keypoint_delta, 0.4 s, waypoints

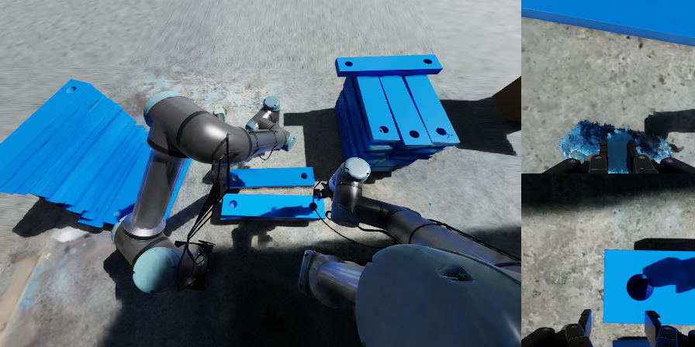R 254 776 214, 0 100 0, -100 0 3, 56. L 24 883 589, 0 100 0, -98 0 -18, 21. Camera 968, -4 91 40, 100 5 0

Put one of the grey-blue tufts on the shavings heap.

R500500500495500500504500500 L492510525509500502490500498
